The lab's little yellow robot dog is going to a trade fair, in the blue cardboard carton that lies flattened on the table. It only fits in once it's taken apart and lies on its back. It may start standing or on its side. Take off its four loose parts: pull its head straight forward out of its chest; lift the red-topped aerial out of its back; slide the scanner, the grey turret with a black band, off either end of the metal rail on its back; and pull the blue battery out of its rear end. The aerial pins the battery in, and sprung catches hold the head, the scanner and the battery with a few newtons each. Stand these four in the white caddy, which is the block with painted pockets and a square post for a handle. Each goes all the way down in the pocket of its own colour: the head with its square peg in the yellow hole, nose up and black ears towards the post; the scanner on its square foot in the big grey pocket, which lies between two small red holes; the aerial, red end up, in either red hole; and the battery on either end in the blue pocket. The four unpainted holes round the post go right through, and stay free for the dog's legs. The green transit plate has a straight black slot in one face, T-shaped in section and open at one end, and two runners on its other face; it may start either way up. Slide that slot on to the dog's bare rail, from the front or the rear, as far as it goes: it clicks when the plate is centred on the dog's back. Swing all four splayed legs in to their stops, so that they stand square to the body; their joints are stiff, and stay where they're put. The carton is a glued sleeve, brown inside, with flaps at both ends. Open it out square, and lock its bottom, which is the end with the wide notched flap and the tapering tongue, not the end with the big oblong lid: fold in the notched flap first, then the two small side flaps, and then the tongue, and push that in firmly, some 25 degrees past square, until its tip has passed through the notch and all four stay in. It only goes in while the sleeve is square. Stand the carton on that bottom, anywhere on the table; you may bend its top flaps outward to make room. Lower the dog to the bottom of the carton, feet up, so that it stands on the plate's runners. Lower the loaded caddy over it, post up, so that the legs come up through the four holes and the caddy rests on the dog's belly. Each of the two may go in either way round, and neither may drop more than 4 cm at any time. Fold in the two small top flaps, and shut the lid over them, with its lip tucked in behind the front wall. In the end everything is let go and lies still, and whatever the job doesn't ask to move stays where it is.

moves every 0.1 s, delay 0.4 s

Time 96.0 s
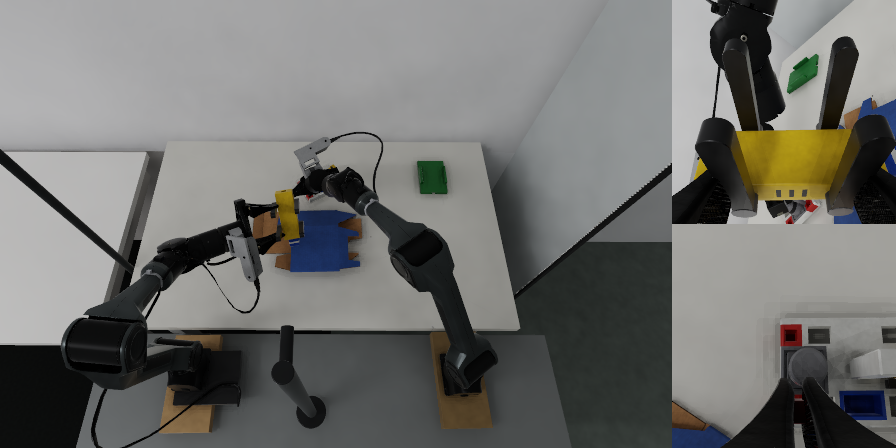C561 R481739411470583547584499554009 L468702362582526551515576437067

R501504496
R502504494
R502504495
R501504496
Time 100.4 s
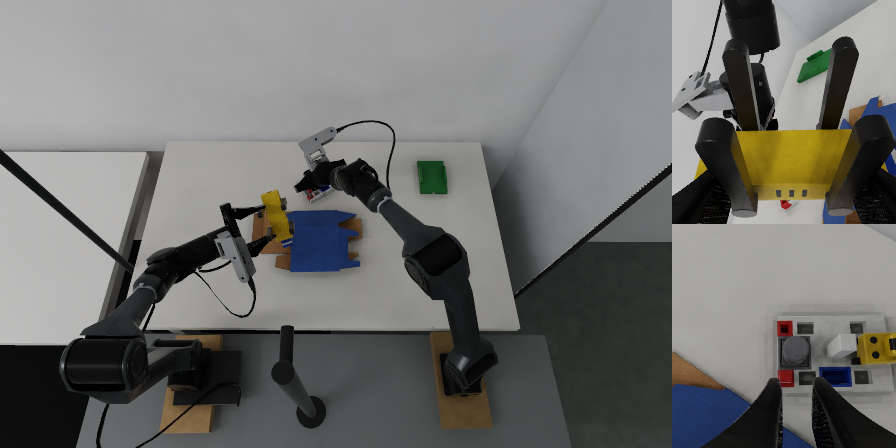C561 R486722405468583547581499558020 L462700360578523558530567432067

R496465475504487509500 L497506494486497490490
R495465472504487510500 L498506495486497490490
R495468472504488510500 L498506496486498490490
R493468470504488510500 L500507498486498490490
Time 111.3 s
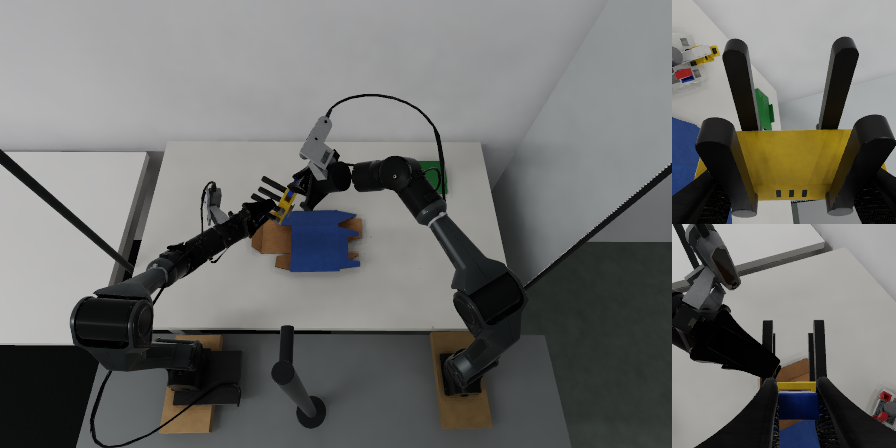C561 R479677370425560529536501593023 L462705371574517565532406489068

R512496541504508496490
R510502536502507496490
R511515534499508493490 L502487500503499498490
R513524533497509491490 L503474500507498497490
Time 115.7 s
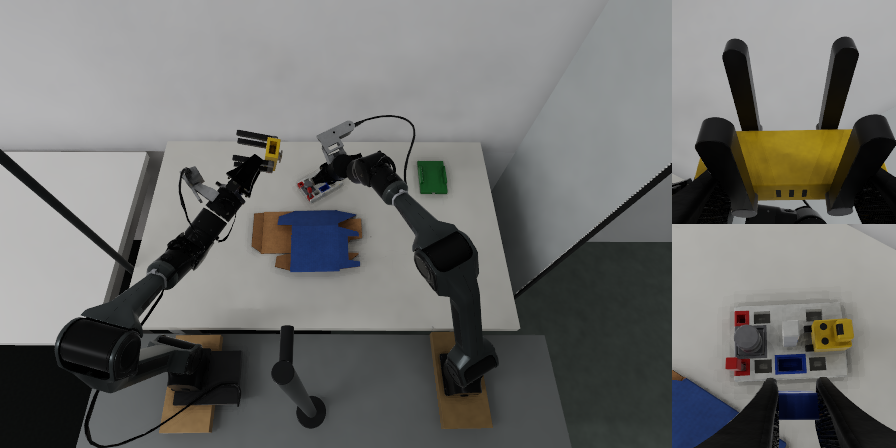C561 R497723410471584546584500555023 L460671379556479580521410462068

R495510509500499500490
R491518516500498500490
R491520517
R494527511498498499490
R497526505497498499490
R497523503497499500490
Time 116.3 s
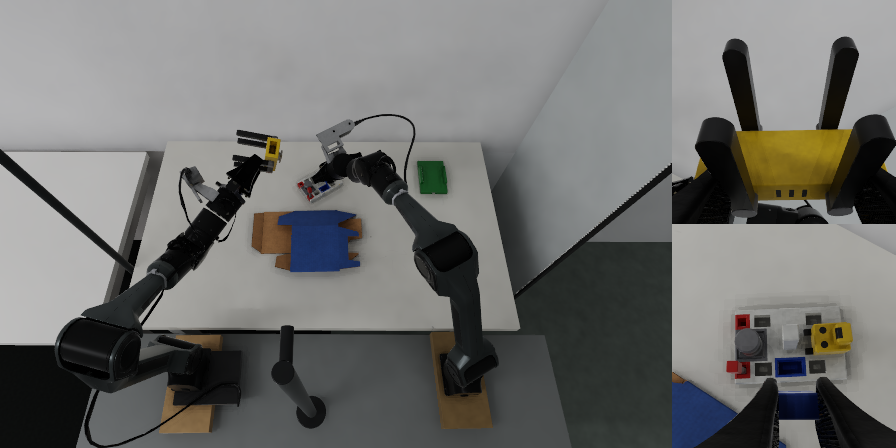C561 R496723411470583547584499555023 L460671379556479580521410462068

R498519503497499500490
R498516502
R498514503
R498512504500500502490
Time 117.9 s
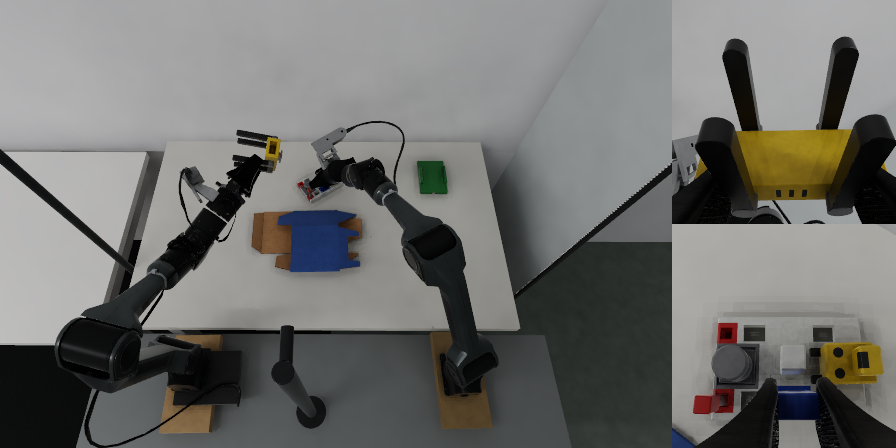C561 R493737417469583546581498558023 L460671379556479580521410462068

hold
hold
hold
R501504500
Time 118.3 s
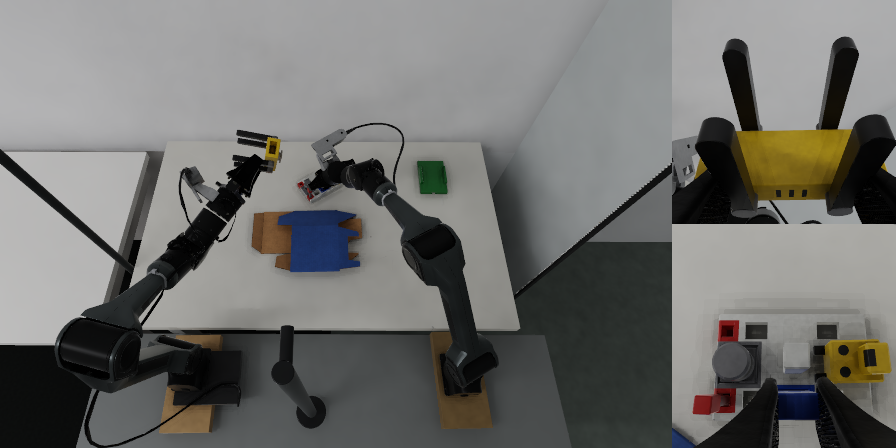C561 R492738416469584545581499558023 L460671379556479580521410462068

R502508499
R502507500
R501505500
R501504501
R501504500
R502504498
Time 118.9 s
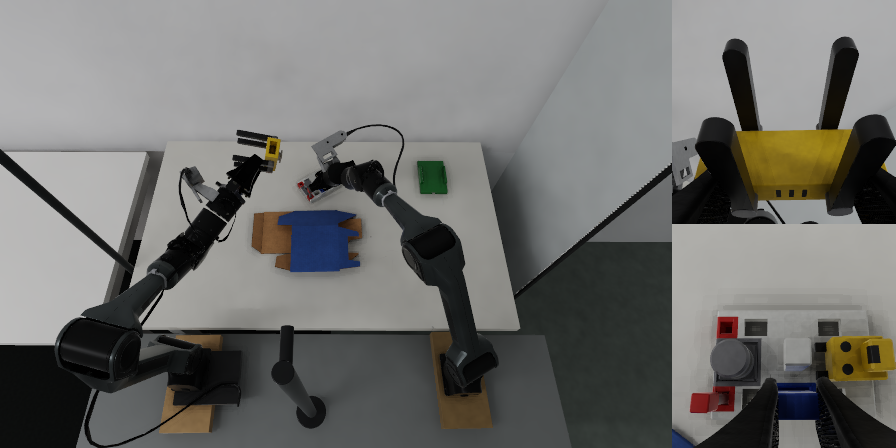C561 R493740416469584545581499558023 L460671379556479580521410462068

R502503498
R502503499500500500490
R502504499
R502505499499500500490
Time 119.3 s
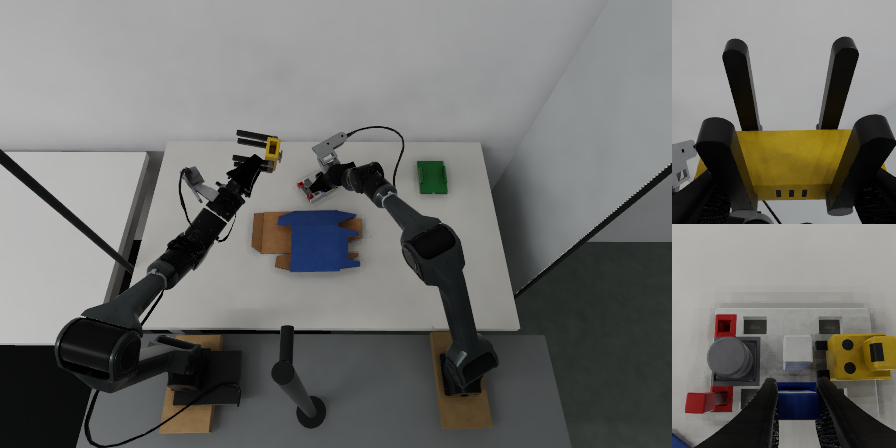C561 R493740416469583546581499558023 L460671379556479580521410462068

R501505499
R501505499
R501504499
R501504499
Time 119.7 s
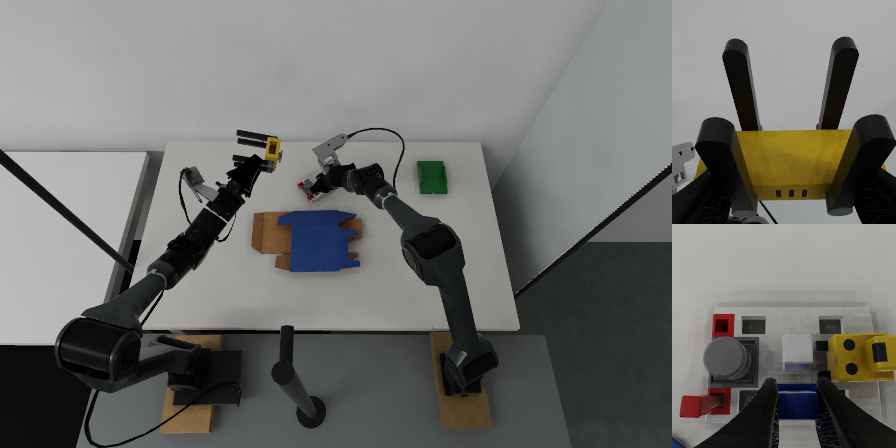C561 R493742416468583546582499558023 L460671379556479580521410462068

R501504499
R501504499
R501504499
R501503499
R501503499
R501502499
R501502499
R501502499
R501502499
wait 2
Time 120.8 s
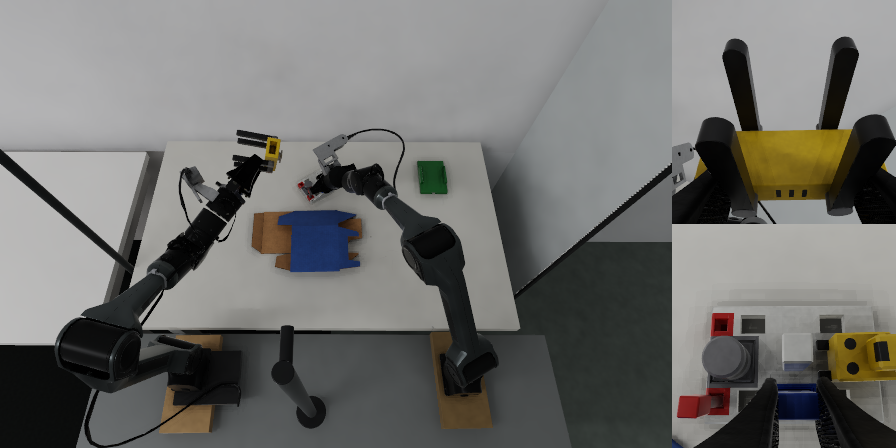C561 R493742416468583546582499558023 L460671379556479580521410462068

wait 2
R499497500501500500514
R499494501501500500511
R499486502502500501507
R498478503503500502500
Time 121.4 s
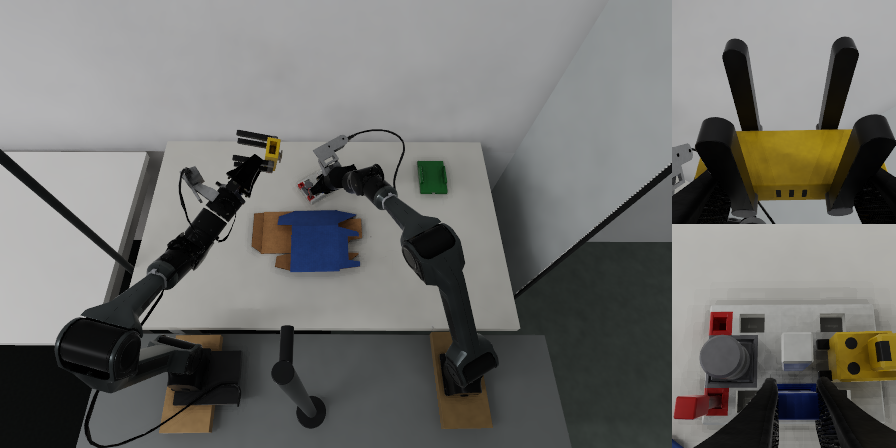C561 R493743416468583546582499558023 L460671379556479580521410462068

R503463501504501502500
R508448500504502502500
R520448498502504501500
R531456496499506500500
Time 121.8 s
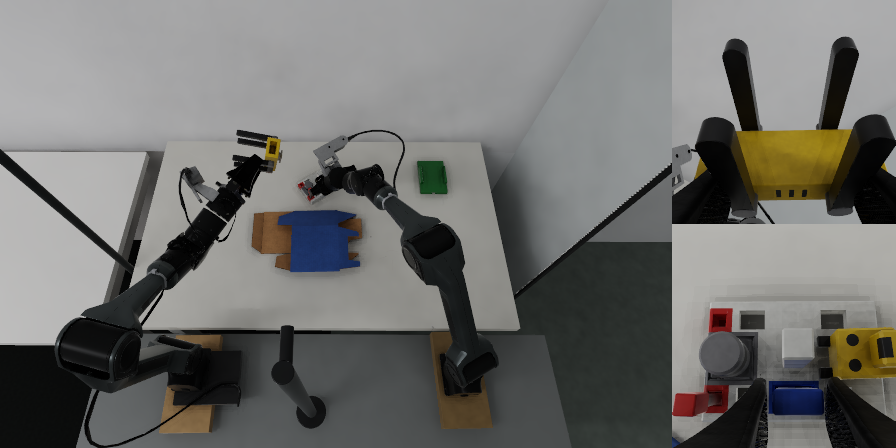C561 R493743415469584545582500558034 L460671379556479580521410462068

R532469496498506499500
R537483499497508500500
R539493504497509500500
R541498507497510501500
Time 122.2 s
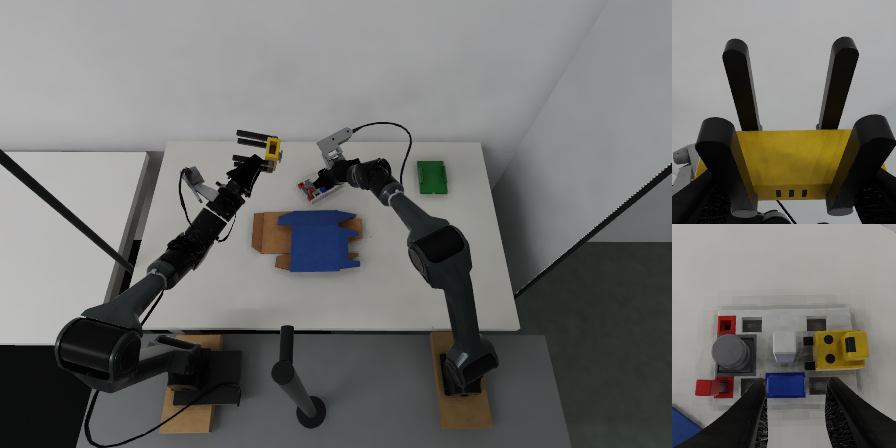C561 R497732415469583546583500556034 L460671379556479580521410462068

R543499509498511501500
R543498508499511501500
R540498508499511501500
R541497509500511501500
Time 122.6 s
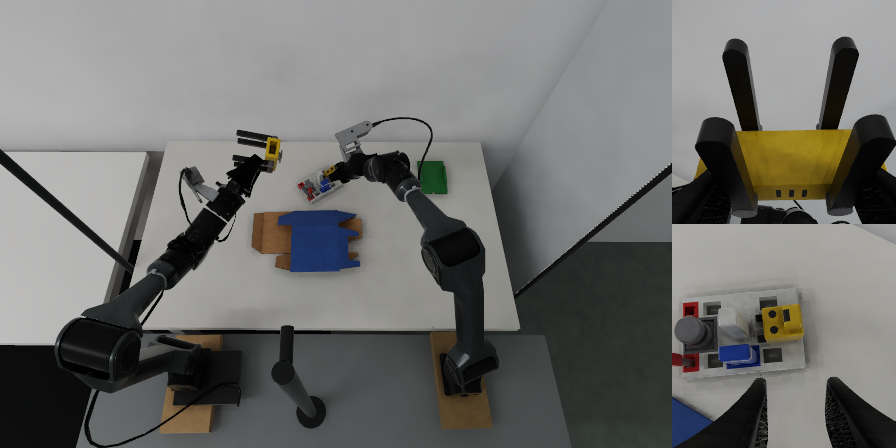C561 R509728415473585545587501549034 L460671379556479580521410462068

R541497510500511500500
R542498510500511500500
R542498511501511500540
R544499510501511499540
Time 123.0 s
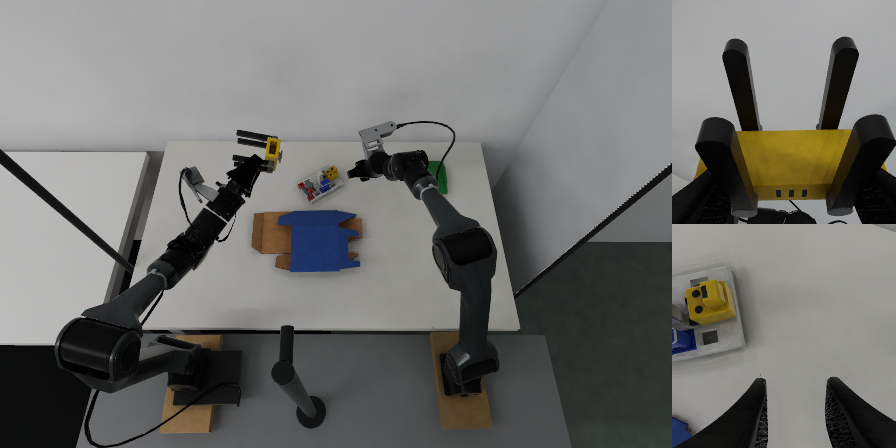C561 R523730416479587544592503539034 L460671379556479580521410462068

R543499510501510499540
R543498510502510499527
R544499509502510499515
R543499509503510498505
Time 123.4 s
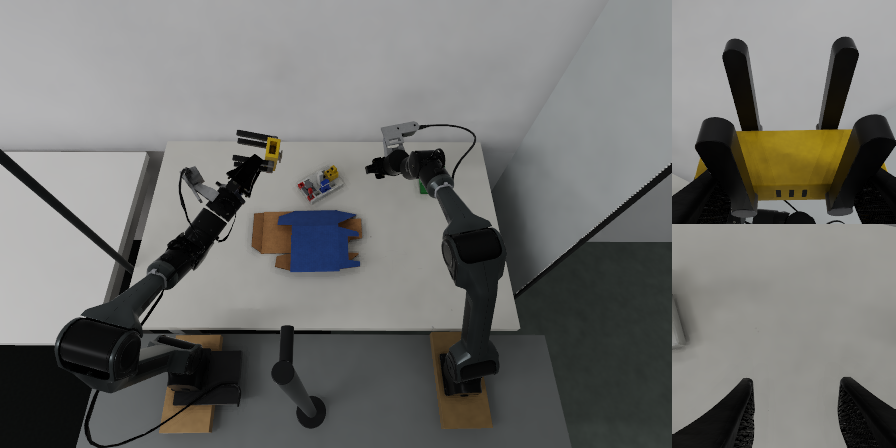C561 R537731419484588545596504527057 L460671379556479580521410461068

R543499509503509498500
R540498509503509498500
R535497508503507498500
R529498507503506498500
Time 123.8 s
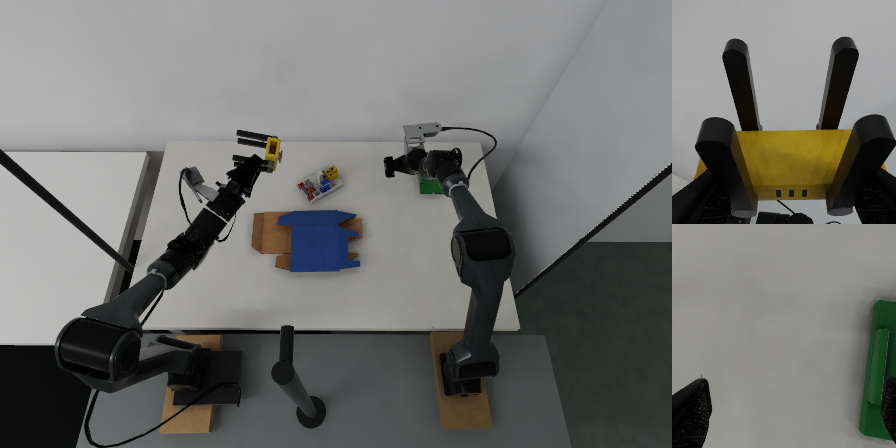C561 R551733421489588546599504516093 L460671379556479580521410461068

R519498505503504499500
R516498506503503499500
R514497506503503498500
R513496507504502498500
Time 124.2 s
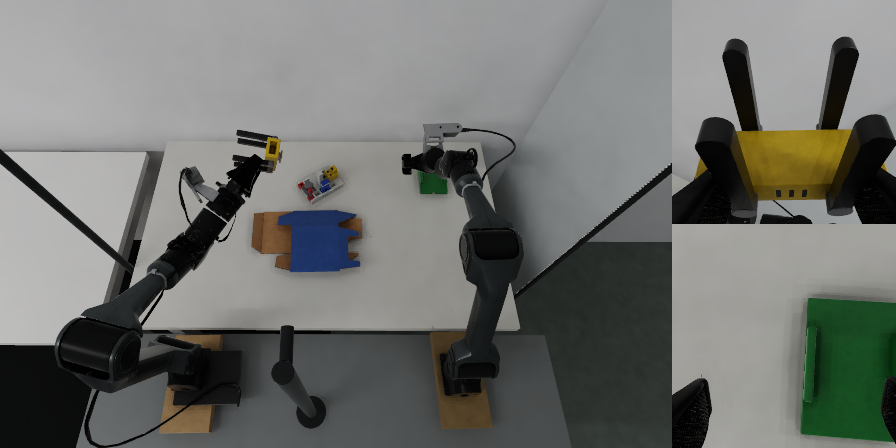C561 R564733423495588548600502507093 L460671379556479580521410461068

R512497507504502498500
R511497506503502498500
R511497506503502498500
R511498506503502498500
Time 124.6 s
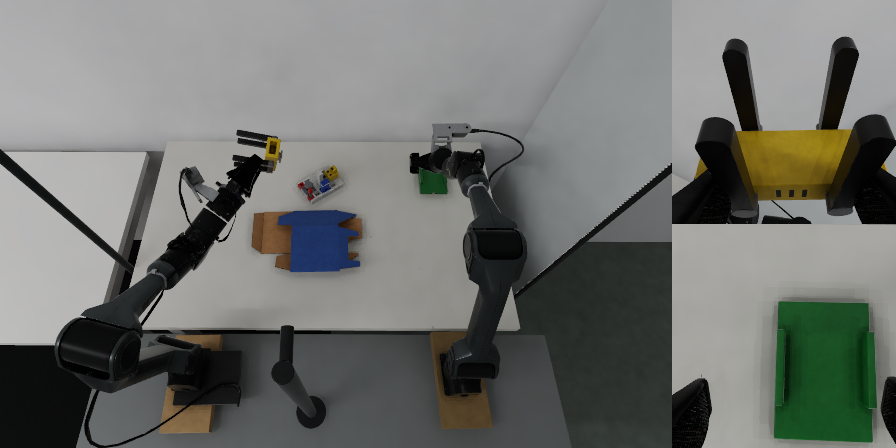C561 R569733423497587549600502503093 L460671379556479580521410461068

R510498506503502499500
R507498505502501499500
R504499504
R502499504
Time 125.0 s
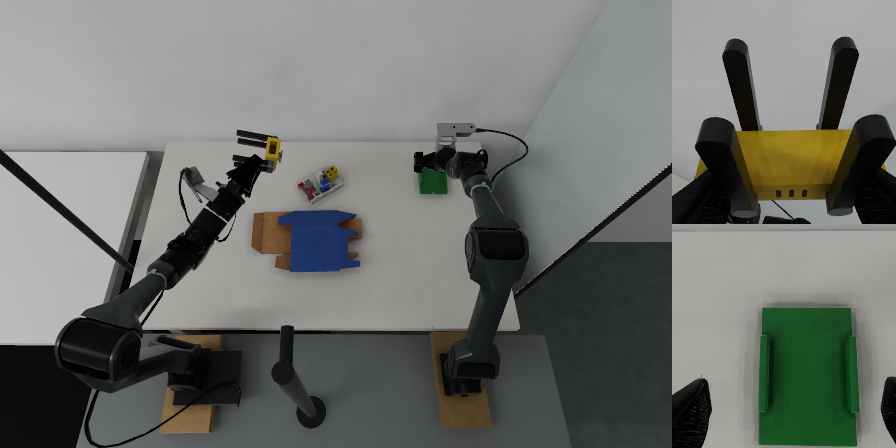C561 R572733424498586551600501502093 L460671379556479580521410461068

R501499504
R501499504
R501499504
R501498503
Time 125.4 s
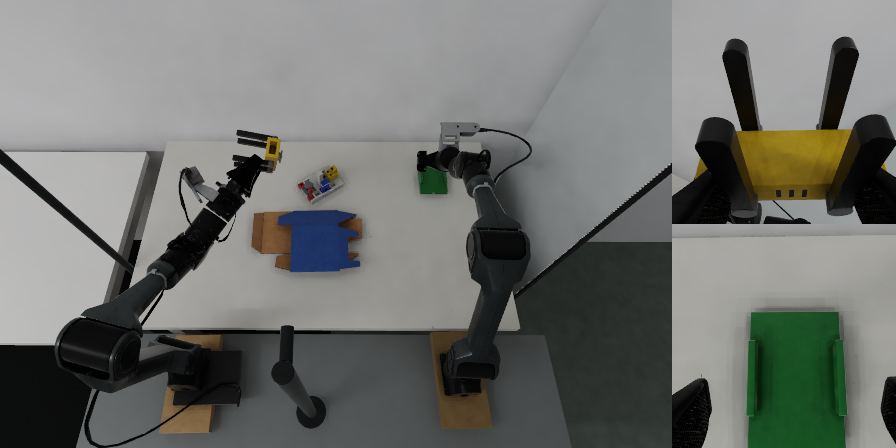C561 R574733425499586552600501500093 L460671379556479580521410461068

R500498503
R500498502
hold
hold
hold
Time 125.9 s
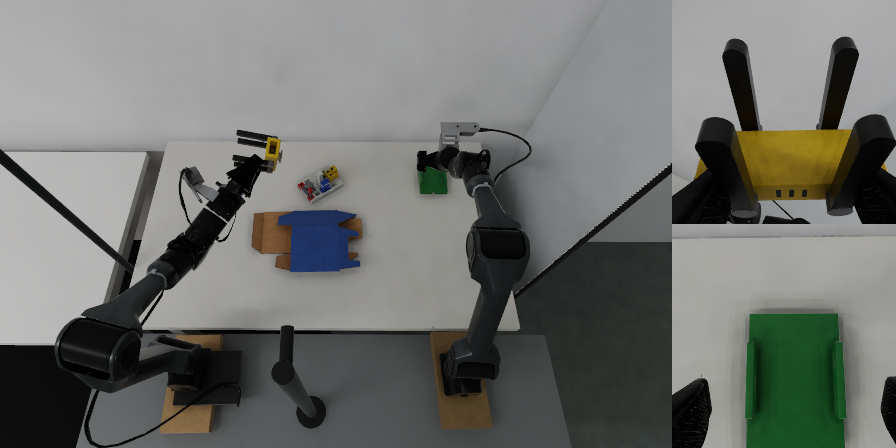C561 R574733425500586552600500500093 L460671379556479580521410461068

hold
R500515501
R500528502498501500500
R500535501
R499531499496500500500
R499526499
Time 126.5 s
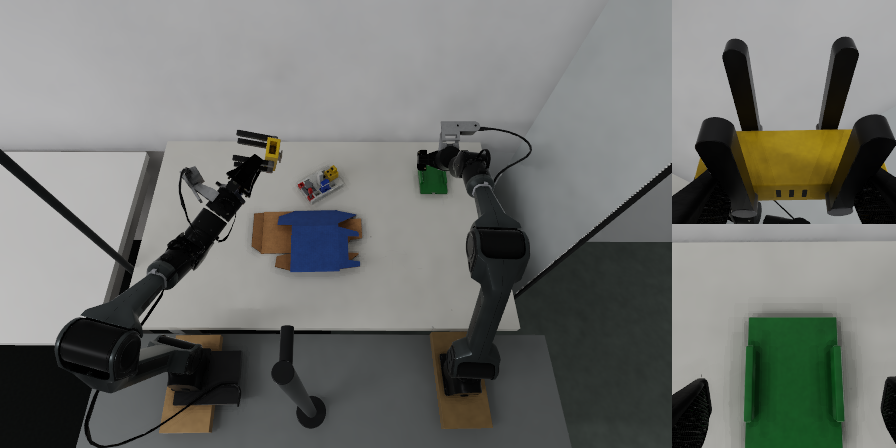C561 R574733426500585553600500500093 L460671379556479580521410461068

R498520500
R498517500
R498516499
R497514499
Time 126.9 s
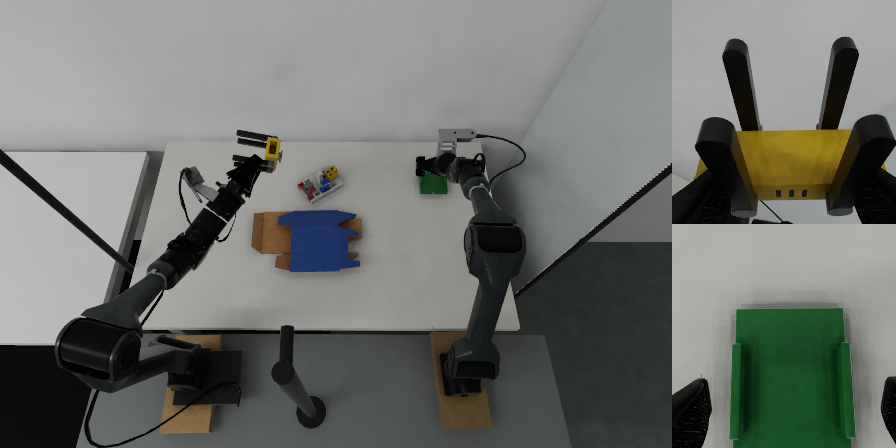C561 R575742426501586551600500499093 L460671379556479580521410461068

R497510499
R497509499501499501500
R497509500
R497509501502499500500
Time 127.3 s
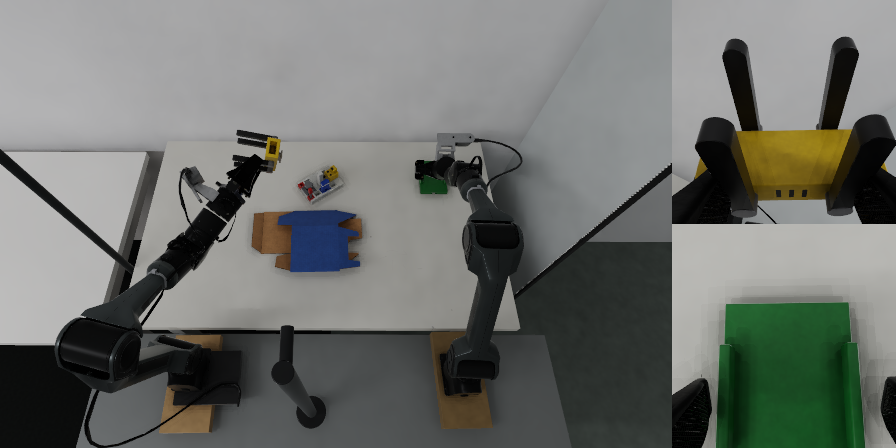C561 R575747427501586551600499499093 L460671379556479580521410461068

R498508501
R498506499
R497503498
R497502498
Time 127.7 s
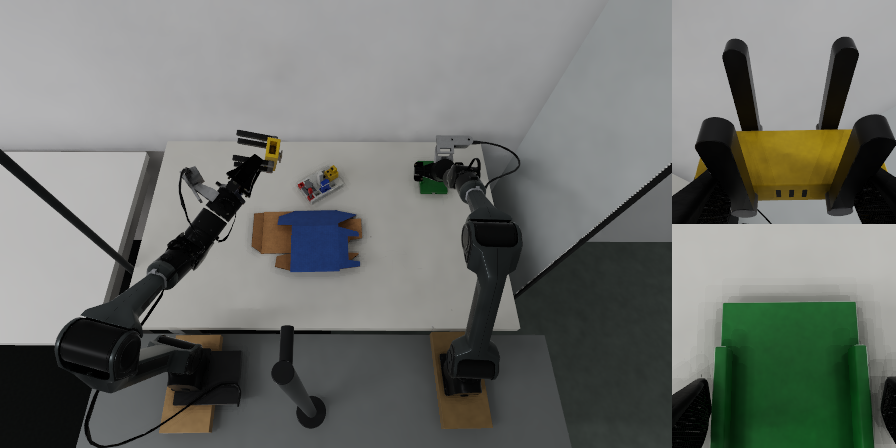C561 R575749428501585552600499500093 L460671379556479580521410461068

R497502497
R497502497
R497501498
R498500499
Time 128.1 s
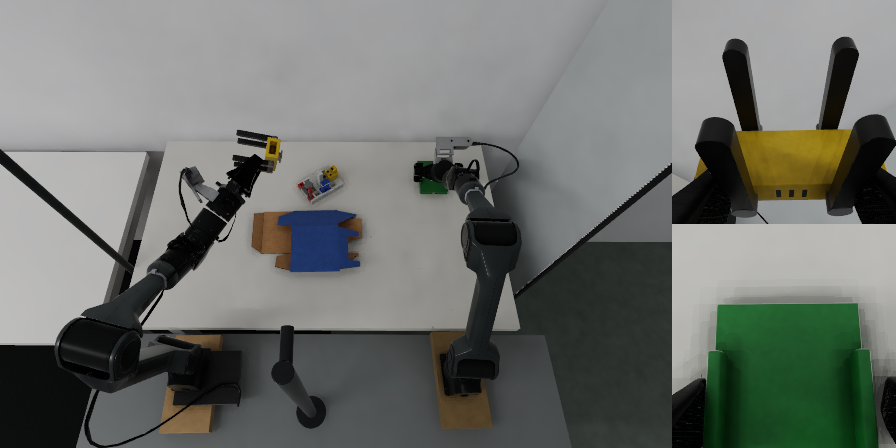C561 R575751429501585553600499500093 L460671379556479580521410461068

hold
hold
hold
hold
R500499499501500500467
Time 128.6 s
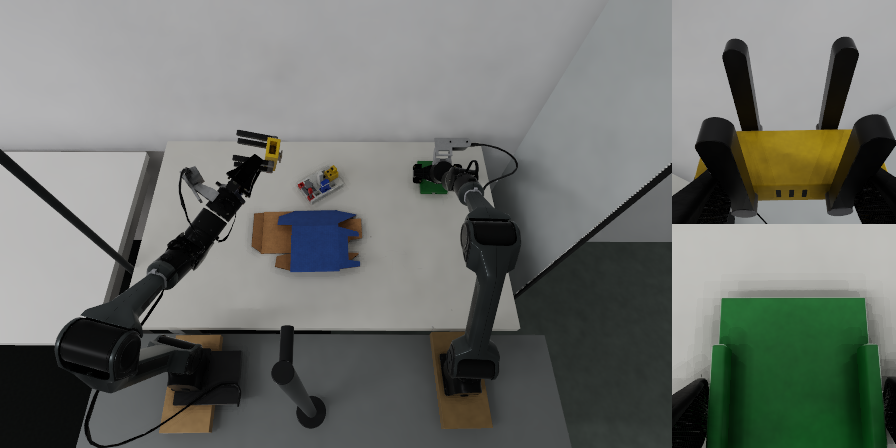C561 R575751428501585552600499500093 L460671379556479580521410461068

R500499499501500500467
R497478504504500500480
R494458509506499500482
R483452500502500504482
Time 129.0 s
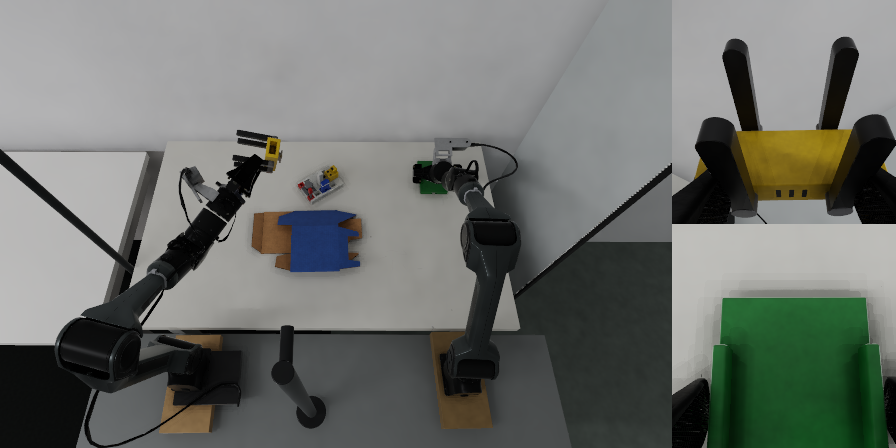C561 R574752428501585552600499500087 L460671379557479580521410461068

R474450491496502508482
R465463483492505514490
R461475480490507517490
R469485484492507515490
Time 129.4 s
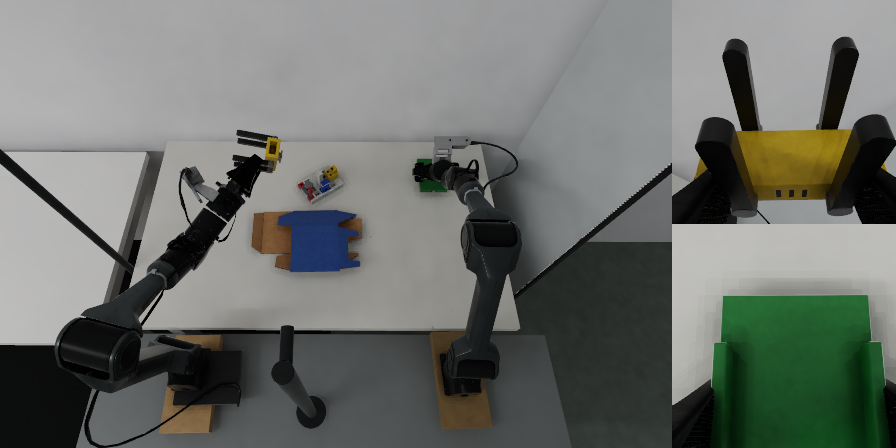C561 R573747428500584554600500501080 L460671379557479580521410461068

R469488484492508516490
R467486483491508517490
R473487486493507514490
R469486484492507515490
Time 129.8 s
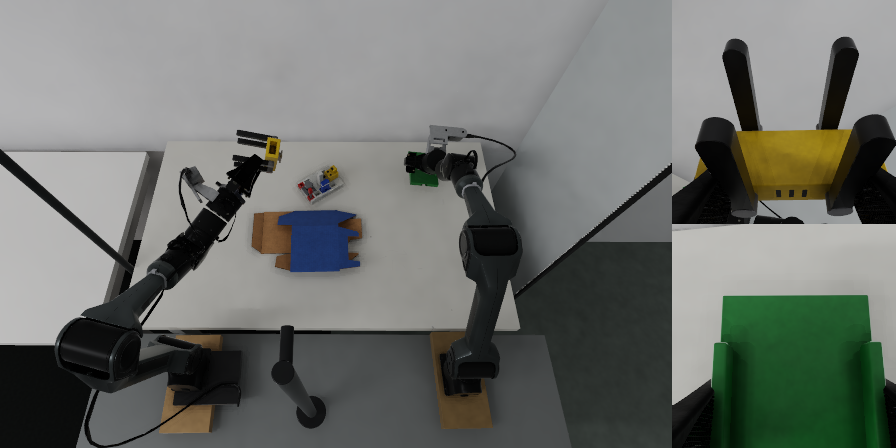C561 R563737424491588547599512496080 L460671379557479580521410461068

R466486482491508517490
R472488485492506514490
R469488484491507516490
R466487482489507517490
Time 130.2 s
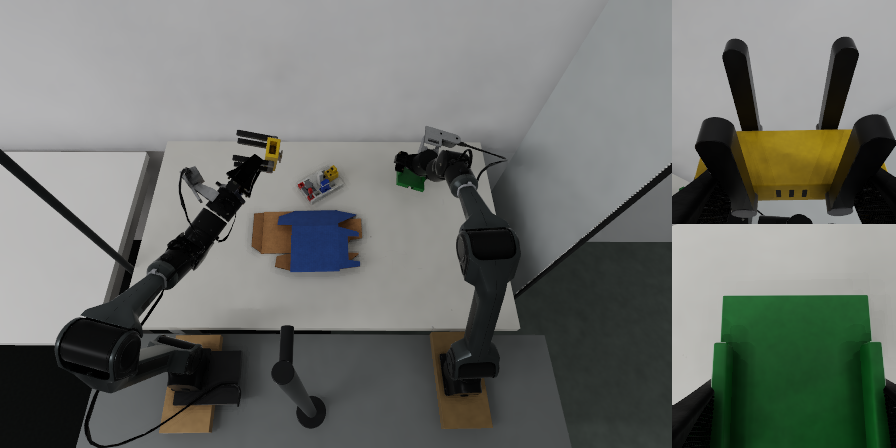C561 R553734419482589541596526486080 L460671379557479580521410461068

R473489485491506514490
R469488483490506515490
R465486481489507518490
R472489484491505514490
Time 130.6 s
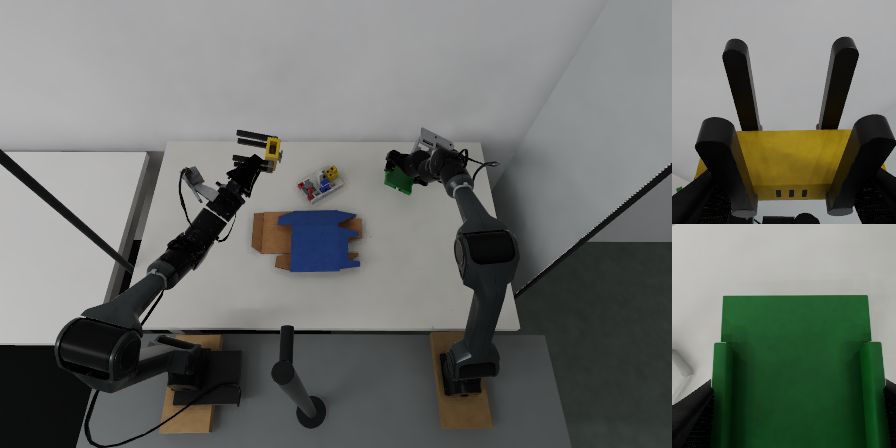C561 R544731415472589536589538475080 L460671379557479580521410461068

R469488482490505516490
R466488480488506518490
R460486477485507521490
R456486475484507522490
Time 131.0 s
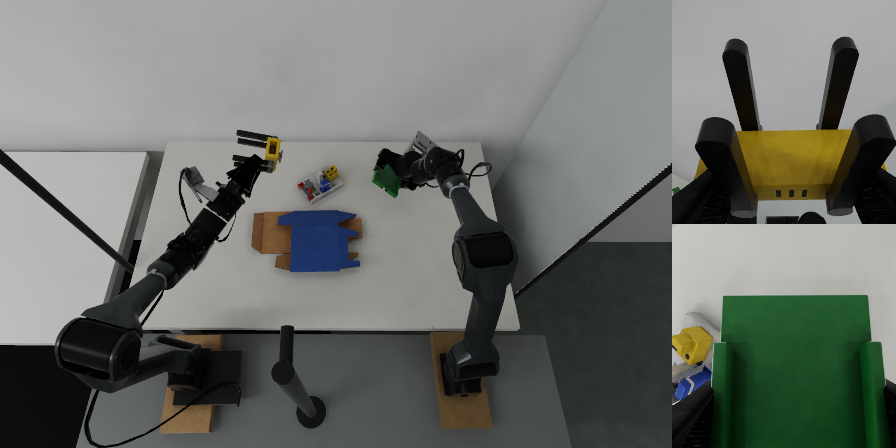C561 R535728410461587531580549464080 L460671379557479580521410461068

R456484475484507522490
R456483476484507523490
R457482476483507523490
R457482476483506523490
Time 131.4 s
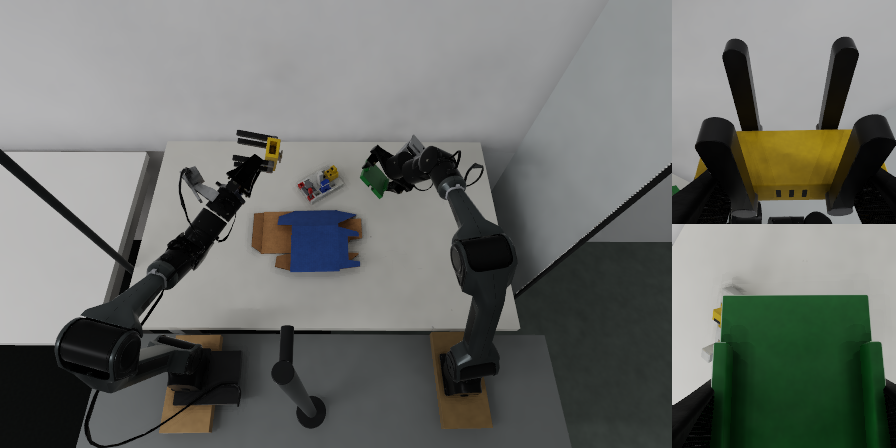C561 R525724407449582527566557452080 L460671379557479580521410461068

R457481477483505523490
R456479477483505524490
R456477478483505524490
R456476478483505524490
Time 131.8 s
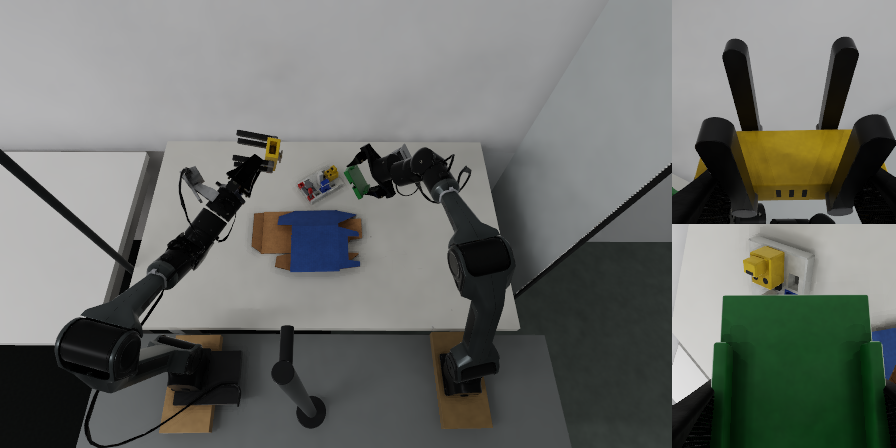C561 R513719402436573524547562437080 L460671379557479580521410461068

R457474480484505524490
R457473481484505525490
R456472481484504524490
R456471481485503523490
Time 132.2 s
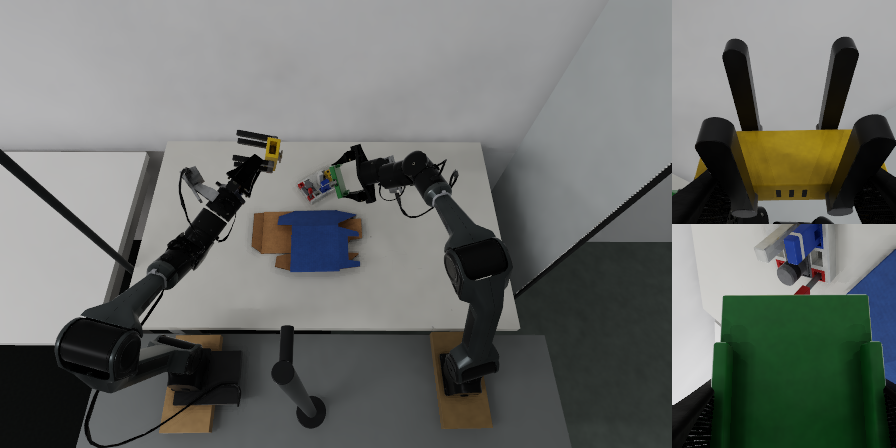C561 R501713397423561521526560424080 L460671379557479580521410461068

R465475483488501519490
R462471486489501520490
R457465488488502522490
R463470490491501518490
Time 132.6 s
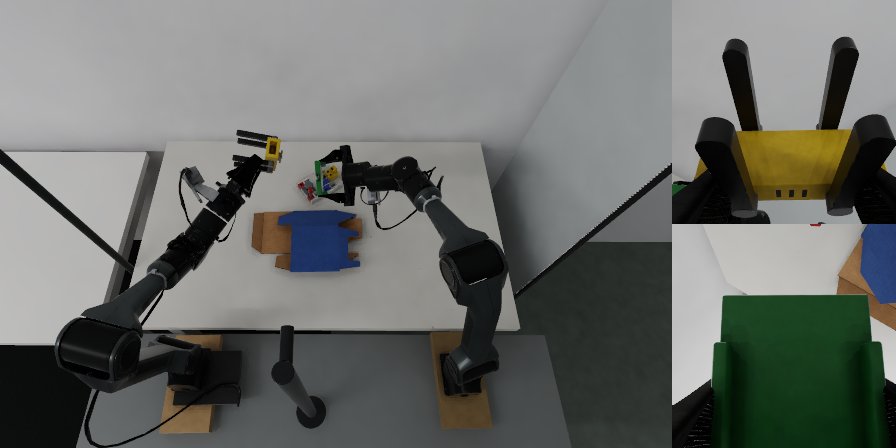C561 R489707394414546522506551414080 L460671379557479580521410461068

R471478492493499513490
R480488494495497508490
R483492495496497505490
R486493494497496505490
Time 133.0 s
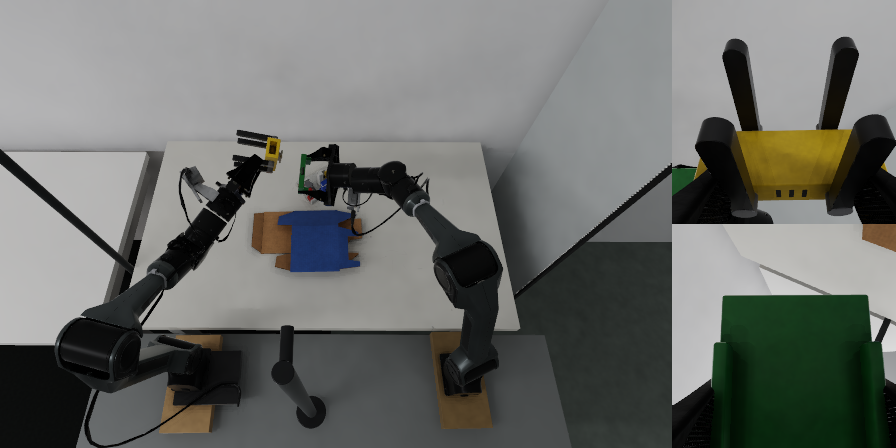C561 R479701393410534526490543410080 L460671379557479580521410461068

R488493491498494504490
R490493490499494504490
R491493490499494504490
R491493490499493504490
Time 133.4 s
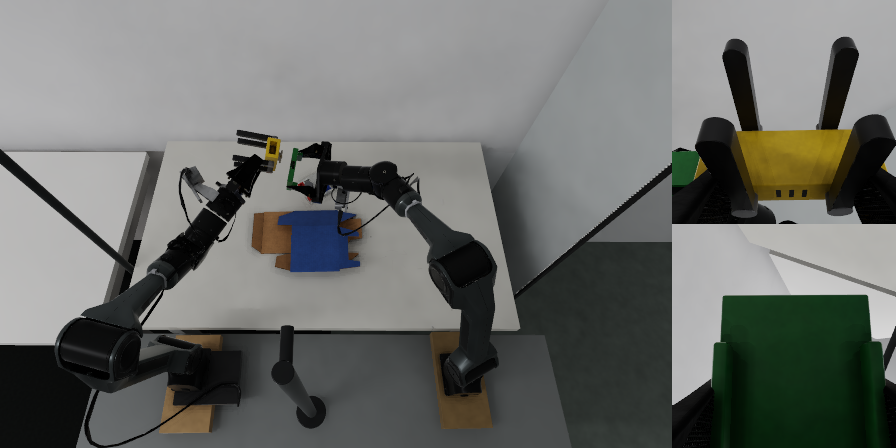C561 R474698394409530529484539409080 L460671379557479580521410461068

R491494490499493504490
R492494489499494504490
R494495491499495503490
R497496494499497502490
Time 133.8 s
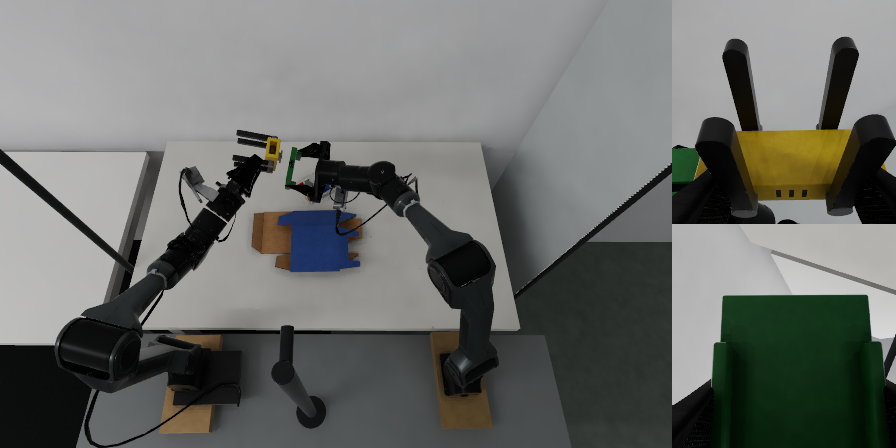C561 R473698394409530530483538409080 L460671379557479580521410461068

R498498497
hold
hold
hold
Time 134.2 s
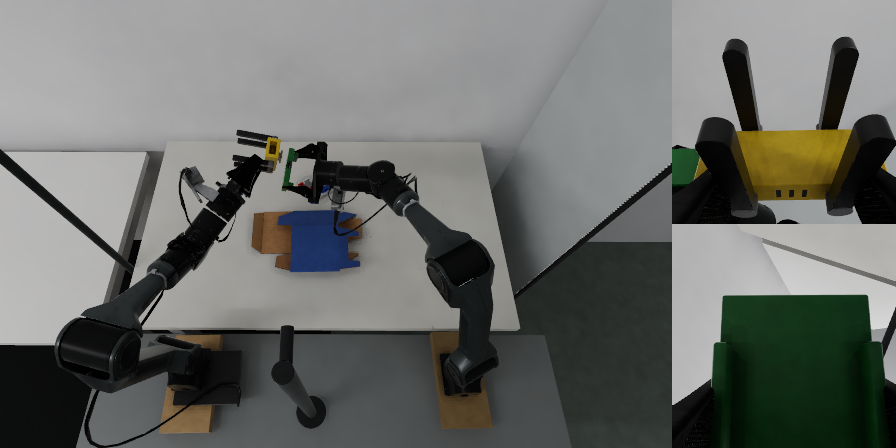C561 R472697392408528526486537408080 L460671379557479580521410461068

hold
R495493501501499500490
R490486501502498501490
R488487499
R488492496500498499490
R490497496
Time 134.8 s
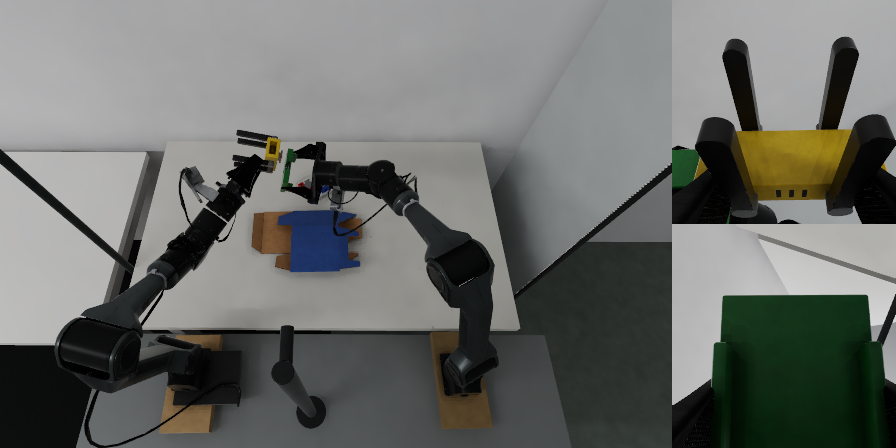C561 R471696392407527524487537408080 L460671379557479580521410461068

R492499497
R494500499
R495500500
R496500499
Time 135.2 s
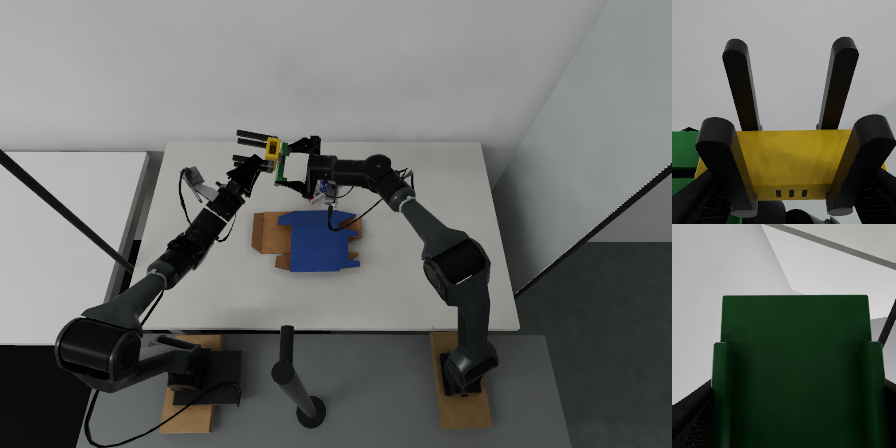C561 R468692392406525523488538408080 L460671379557479580521410461068

R496500498
R497500498
R497500498
R497500498
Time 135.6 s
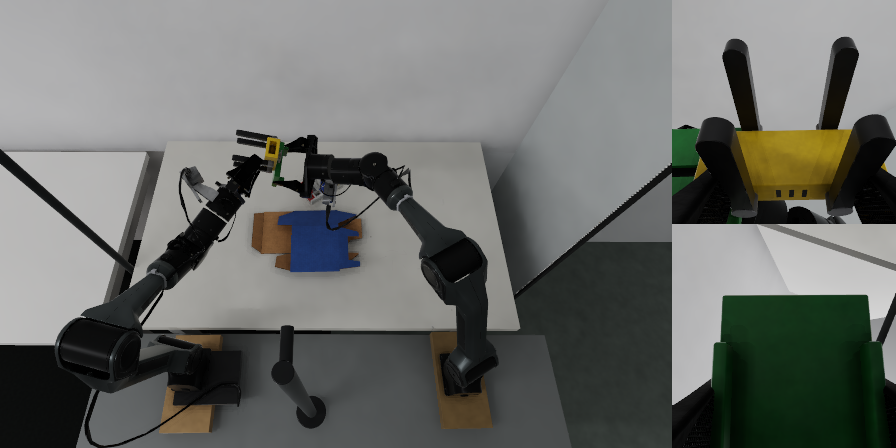C561 R466692393406527522489537408080 L459671379556479580521410461068

R498500499
hold
hold
hold
R498499499
